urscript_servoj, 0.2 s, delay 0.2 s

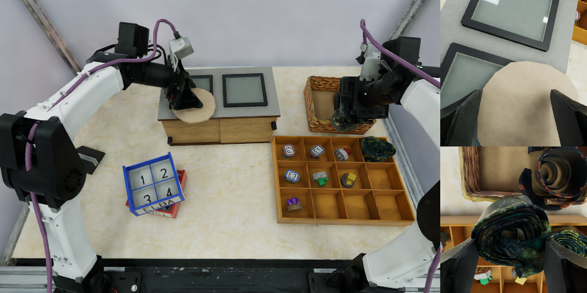R joints -7 100 85 -42 -3 -5, 424 -354 145, 54 -1 -84, -3 -100 -1, 64. L joints -12 120 105 -33 54 33, 471 76 184, 21 -88 -44, -94 -30 15, 79. Camera -5 -5 709, 50 2 -87, 0 -100 -2
servoj([-0.1253, 1.7455, 1.4810, -0.7264, -0.0567, -0.0862]) # right
rq_move(68) # right
servoj([-0.2008, 2.0897, 1.8308, -0.5831, 0.9444, 0.5802]) # left
rq_move(22) # left

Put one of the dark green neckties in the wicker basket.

servoj([-0.0976, 1.9240, 1.7495, -0.7595, -0.0303, -0.0524]) # right
rq_move(188) # right
servoj([-0.1986, 2.0983, 1.8414, -0.6001, 0.9372, 0.5873]) # left
rq_move(20) # left
